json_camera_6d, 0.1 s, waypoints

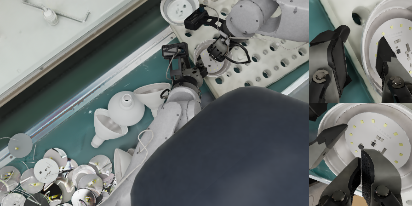R 174 -138 962, -24 32 92, 64 -65 40, 0. L 121 -130 981, 23 -67 70, 92 -9 -38, 23. Camera 1049, 0 -16 -99
{"right": {"position": [0.174, -0.138, 0.962], "rotation": [-0.726, -0.686, 0.045, 0.642, -0.654, 0.400], "gripper": 0.000}, "left": {"position": [0.121, -0.130, 0.981], "rotation": [-0.320, -0.734, -0.599, 0.920, -0.088, -0.383], "gripper": 0.023}}

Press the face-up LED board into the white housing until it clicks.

{"right": {"position": [0.175, -0.139, 0.963], "rotation": [-0.653, -0.754, 0.076, 0.695, -0.556, 0.457], "gripper": 0.000}, "left": {"position": [0.122, -0.138, 0.987], "rotation": [-0.319, -0.733, -0.601, 0.920, -0.087, -0.383], "gripper": 0.024}}
